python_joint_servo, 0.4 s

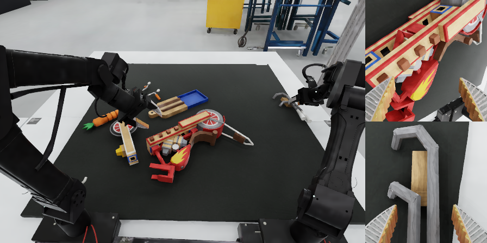R joints -26 149 125 -42 -32 -28, 556 -478 41, 55 30 -78, 19 -95 -23, 49. L joints -12 82 56 -41 36 -32, 282 125 160, 18 -64 -75, 14 -74 66, 60. Camera -195 -3 566, 75 4 -66, 4 -100 -1
right.servo_j([-0.458, 2.598, 2.177, -0.726, -0.552, -0.490])
right.gripper.move(0.049)
left.servo_j([-0.217, 1.425, 0.973, -0.711, 0.630, -0.554])
left.gripper.move(0.060)

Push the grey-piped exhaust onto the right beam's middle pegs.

right.servo_j([-0.457, 2.597, 2.162, -0.723, -0.550, -0.489])
